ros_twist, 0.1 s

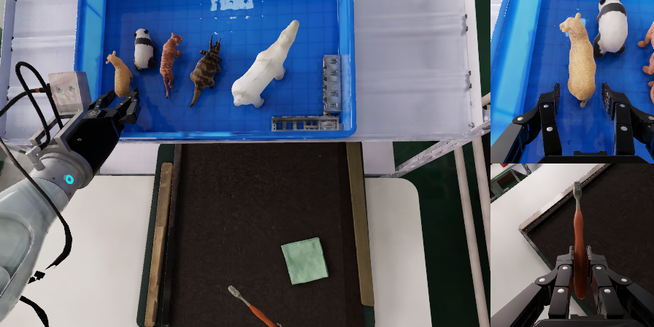R 249 -5 155, 38 83 -40, 76 -53 -37, 13. L 711 330 347, 80 9 -60, 11 -99 1, 46. Camera 446 8 895, 23 11 -97, 7 -99 -10

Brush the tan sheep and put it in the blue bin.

right_twist: {linear: {x: 0.005, y: 0.002, z: -0.075}, angular: {x: -0.38, y: -0.52, z: 0.33}}
right_gripper: {position: 0.000}
left_twist: {linear: {x: 0.000, y: 0.000, z: 0.000}, angular: {x: 0.00, y: 0.00, z: 0.00}}
left_gripper: {position: 0.046}
